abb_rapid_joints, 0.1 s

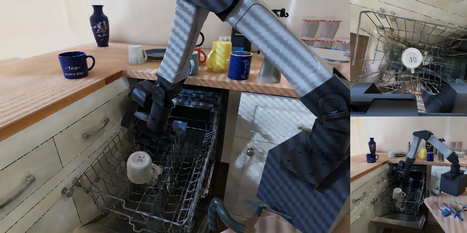R joints 22 143 72 1 0 -26, 388 135 -176, 31 12 -94, 72 -67 15, 61. Camera -104 424 261, 72 -50 -47, -57 -82 0
MoveAbsJ [22.1,142.7,71.6,0.6,0.2,-26.4], vmax, fine, tool0;
g_MoveTo 61.3;

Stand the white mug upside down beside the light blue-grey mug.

MoveAbsJ [21.4,146.1,72.7,5.3,0.8,-27.3], vmax, fine, tool0;
g_MoveTo 61.8;
